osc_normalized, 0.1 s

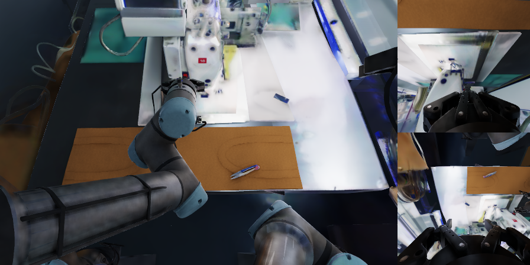R 372 -366 416, 48 0 -88, 0 100 0, 88. L 557 36 176, 82 0 -57, 0 100 0, 0. Camera 69 0 753, 46 -1 -89, -1 -100 1

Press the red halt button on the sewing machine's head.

[0.000, 0.000, 0.000, 0.000, 0.000, 0.000, -1.00, 0.004, -0.001, 0.000, 0.000, 0.000, 0.000, 1.00]
